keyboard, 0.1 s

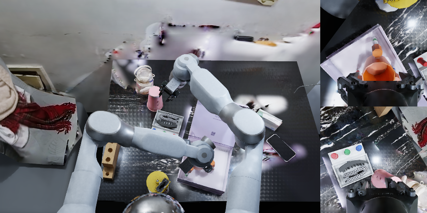R 28 1155 690, -30 95 9, -77 -29 57, 33. L 188 1220 406, 13 97 22, -66 -8 74, 101. Camera 1344, 1 87 49, 100 -1 0

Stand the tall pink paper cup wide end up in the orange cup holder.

R> z2 L> a4 r12 s4
